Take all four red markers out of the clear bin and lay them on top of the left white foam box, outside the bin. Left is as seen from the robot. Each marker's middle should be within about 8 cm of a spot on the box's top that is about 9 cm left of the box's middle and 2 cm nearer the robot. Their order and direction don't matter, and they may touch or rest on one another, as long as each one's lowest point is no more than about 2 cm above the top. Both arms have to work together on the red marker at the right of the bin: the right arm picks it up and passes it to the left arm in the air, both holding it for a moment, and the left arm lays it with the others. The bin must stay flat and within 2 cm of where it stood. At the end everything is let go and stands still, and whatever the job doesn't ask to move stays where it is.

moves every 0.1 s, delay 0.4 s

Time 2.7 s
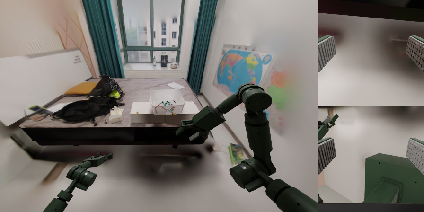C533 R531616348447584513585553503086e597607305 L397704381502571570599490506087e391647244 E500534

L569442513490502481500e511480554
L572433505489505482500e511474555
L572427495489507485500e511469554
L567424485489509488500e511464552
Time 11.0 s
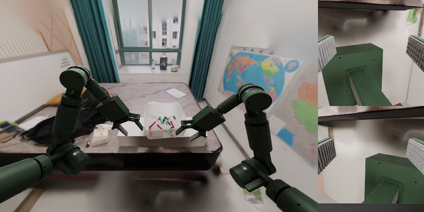C533 R530614348447584514585553502086e596605304 L469608351543590505591458497087e407591315 E500534

B519496500
B519496500
B519496501
B519496501
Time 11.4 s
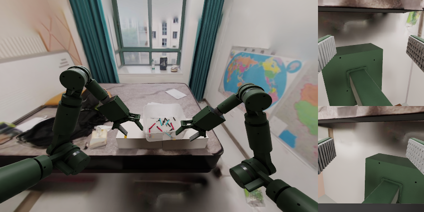C533 R531616346447584513585553504086e597607304 L470610349542590506591458498087e408593312 E500534

B519496501
B519496500
B519496500
B519495501
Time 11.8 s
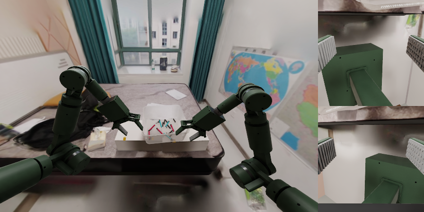C533 R532617346447584514585553502086e597608302 L470611350543590505590458496087e408594315 E500534

B519495500
B519495500
B519496500
B519496500
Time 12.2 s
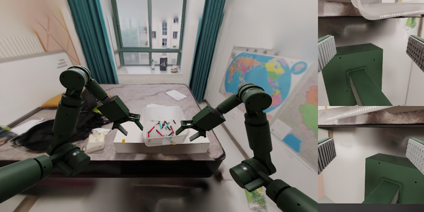C533 R533614346447584513585553504086e600605304 L472608348542590506591458499087e410591311 E500534

B519496501
B519496501
B519496500
B519496500
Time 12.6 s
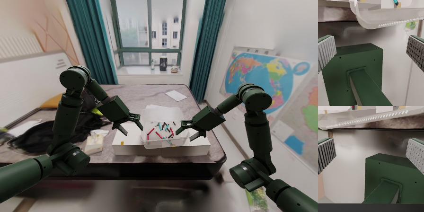C533 R531614350447584513585553504086e598605307 L470608352542590506591458498087e409591315 E500534

B519496501
B519496501
B519496500
B519496500
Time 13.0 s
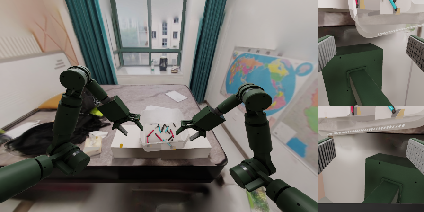C533 R530615349447584513585553504086e596606307 L468609351542590506591458498087e407592315 E500534

B519496501
B519496501
B519496500
B519496500
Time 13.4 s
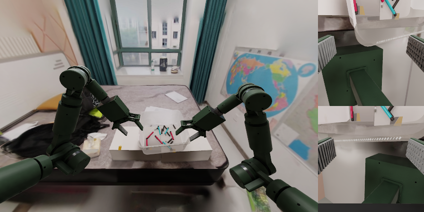C533 R530614349447584513585553503086e596605306 L469608351542590506591458498087e407591315 E500534

B519496501
B519496501
B519495500
B519495500
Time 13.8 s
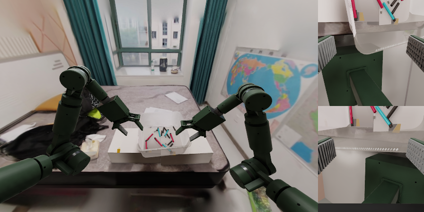C534 R529612347447584514585553503086e595603304 L467606350542590506591458497087e405589314 E500534

B519495501
B519496501
B519496500
B519496500
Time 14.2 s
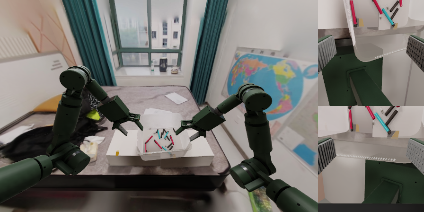C533 R530612348447584513585553504086e597603306 L469606351542590506591458498087e407589314 E500534

B519496500
B519496501
B519496501
B519496500
